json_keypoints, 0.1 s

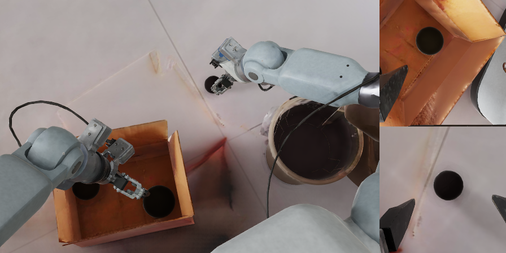R 516 -253 119, 32 14 -94, 41 -91 0, 89. L 317 108 339, -23 -31 -92, -84 -41 35, 101. Camera 121 63 1446, 22 -12 -97, -47 -88 0
{"right": {"points": [477.7, -269.9, 231.7, 493.9, -203.3, 119.1, 538.5, -302.9, 119.5]}, "left": {"points": [344.2, 145.3, 449.7, 265.5, 83.1, 360.1, 368.0, 132.7, 317.9]}}

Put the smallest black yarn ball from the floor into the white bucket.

{"right": {"points": [486.3, -265.3, 216.9, 498.0, -200.7, 102.7, 543.2, -299.6, 103.1]}, "left": {"points": [345.7, 135.1, 442.9, 257.4, 80.2, 357.5, 360.4, 123.4, 309.8]}}
